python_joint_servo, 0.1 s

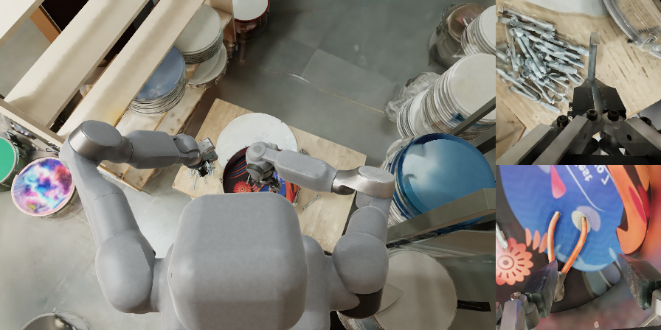R joints -15 65 -53 83 142 -3 82, 352 -77 87, -11 -10 -99, -40 -90 14, 61. L joints -22 -63 111 -81 -85 26 2, 434 170 77, 6 -12 -99, -86 -50 1, 5. Camera -1 -15 1415, 33 1 -95, -2 -100 -2
right.servo_j([-0.262, 1.128, -0.925, 1.457, 2.484, -0.058, 1.424])
right.gripper.move(0.061)
left.servo_j([-0.386, -1.103, 1.938, -1.421, -1.487, 0.447, 0.037])
left.gripper.move(0.005)

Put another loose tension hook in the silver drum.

right.servo_j([-0.223, 1.099, -0.960, 1.501, 2.447, -0.110, 1.449])
right.gripper.move(0.062)
left.servo_j([-0.440, -1.098, 1.945, -1.487, -1.584, 0.459, -0.023])
left.gripper.move(0.000)
